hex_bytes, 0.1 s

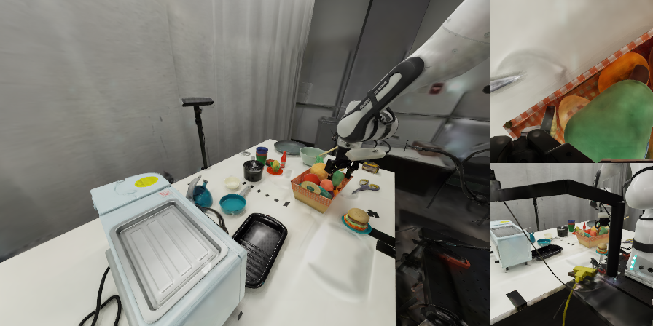R 445 406 618, 3 100 -2, -99 3 -16, 88. Camera 500, 1 47 88, 100 -2 0

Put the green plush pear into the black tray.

800800800800800800001
